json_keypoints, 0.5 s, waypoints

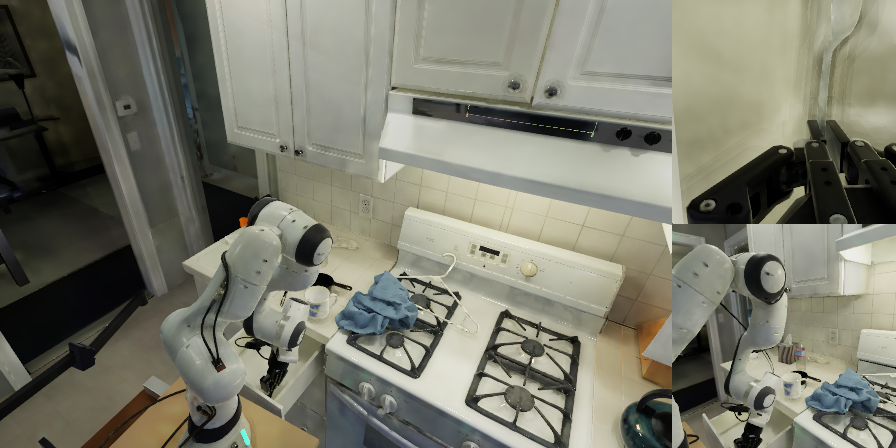R 219 39 -142, -51 9 -86, 86 -5 -51, 6. Camera -342 -504 980, 76 39 -52, 46 -89 0
{"arm": {"points": [280.1, 29.3, -38.8, 207.7, 40.1, -134.7, 230.2, 38.8, -148.3]}}

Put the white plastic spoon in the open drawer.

{"arm": {"points": [277.0, 31.4, -51.5, 200.1, 39.6, -145.4, 234.6, 37.4, -165.4]}}
